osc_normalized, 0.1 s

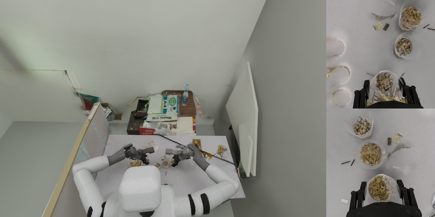R 376 -177 79, 11 42 -90, 97 -25 0, 59. L 407 47 85, 13 -40 -91, -96 -28 -1, 57. Camera -101 -68 1325, 66 -4 -75, -7 -100 -1

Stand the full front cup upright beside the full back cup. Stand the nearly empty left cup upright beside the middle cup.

[-0.014, -0.005, -0.022, 0.000, 0.002, -0.005, -0.26, -0.039, -0.032, -0.004, 0.000, 0.000, 0.000, -0.26]
